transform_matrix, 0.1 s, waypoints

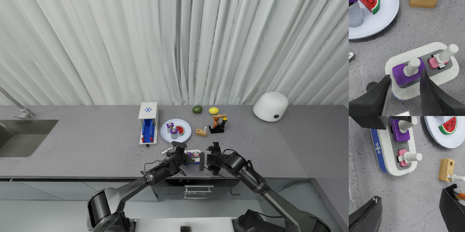R 254 -136 179, 56 17 -81, 83 -9 55, 60. L 290 -11 128, 60 -28 -75, -36 -93 6, 31. Camera -64 31 822, 69 0 -73, -2 -100 -2
right matrix: -0.016 0.831 0.557 0.254 0.981 -0.094 0.168 -0.136 0.192 0.549 -0.814 0.179; gripper: 0.060
left matrix: 0.713 -0.364 0.599 0.290 -0.238 -0.929 -0.282 -0.011 0.660 0.059 -0.749 0.128; gripper: 0.031

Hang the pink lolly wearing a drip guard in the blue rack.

right matrix: 0.002 0.827 0.562 0.262 0.960 -0.158 0.229 -0.122 0.279 0.540 -0.794 0.184; gripper: 0.061
left matrix: 0.632 -0.421 0.651 0.300 -0.258 -0.906 -0.336 -0.023 0.731 0.044 -0.681 0.144; gripper: 0.030
